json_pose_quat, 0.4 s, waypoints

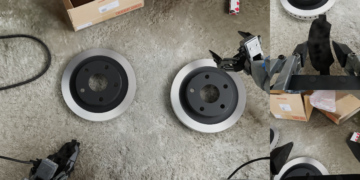R 423 -332 231, 79 22 -57, 26 -96 0, 101. L 257 212 121, 44 -49 -75, -74 -67 0, 47. Camera 135 28 1331, 20 -7 -98, -31 -95 0
{"right": {"position": [0.423, -0.332, 0.231], "rotation": [0.061, -0.879, -0.118, -0.458], "gripper": 0.101}, "left": {"position": [0.257, 0.212, 0.121], "rotation": [0.144, 0.857, -0.377, 0.321], "gripper": 0.047}}

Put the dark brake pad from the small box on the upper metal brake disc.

{"left": {"position": [0.399, 0.178, 0.142], "rotation": [0.116, 0.884, -0.307, 0.333], "gripper": 0.002}}
